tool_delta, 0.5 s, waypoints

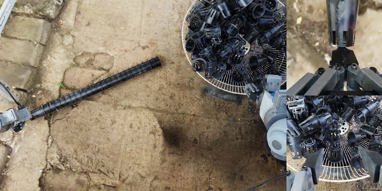R 371 1060 347, 0 65 76, 100 0 -1, 56. L -471 1357 274, 18 94 30, 43 20 -88, 0. Camera 1390, 0 97 26, 100 0 0

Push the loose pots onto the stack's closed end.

R500500500500500500501 L494501486501502500513
